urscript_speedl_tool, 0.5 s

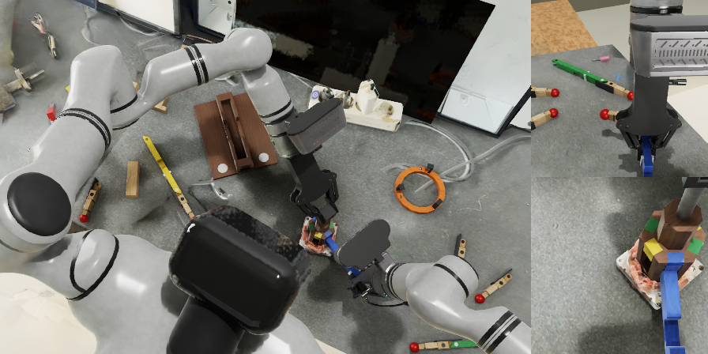R 182 962 180, -17 96 22, 80 0 61, 12. L 109 843 277, 43 71 -56, -80 0 -60, 24. Camera 1013, 0 93 38, 100 0 0

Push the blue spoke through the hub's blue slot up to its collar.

speedl(in_tool([0.025, 0.000, 0.007, 0.00, 0.00, 0.00]), a=5) # right
rq_move(255) # right
speedl(in_tool([0.000, 0.000, 0.000, 0.00, 0.00, 0.00]), a=5) # left
rq_move(255) # left
